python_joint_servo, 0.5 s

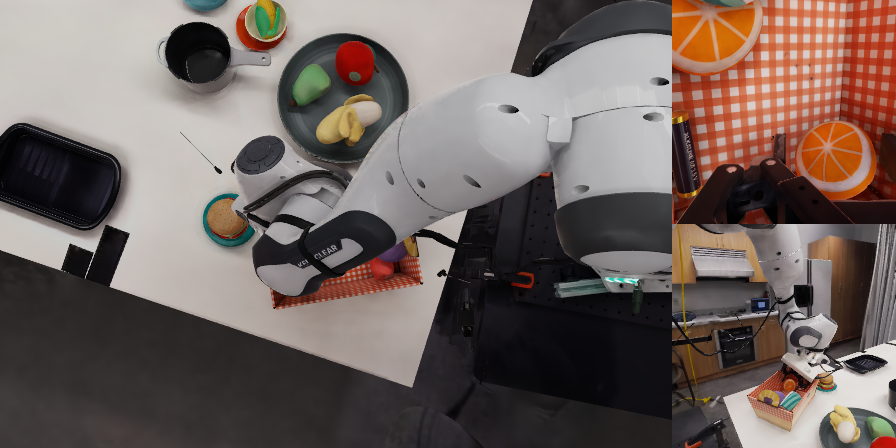R joints -7 40 15 -114 27 140 -38, 535 160 42, -20 43 -88, -30 83 47, 66. Camera 479 133 1041, 1 -7 -100, -98 -18 0
arm.servo_j([-0.119, 0.705, 0.268, -1.982, 0.471, 2.451, -0.658])
arm.gripper.move(0.066)

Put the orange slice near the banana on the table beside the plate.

arm.servo_j([-0.125, 0.721, 0.280, -1.975, 0.502, 2.481, -0.695])
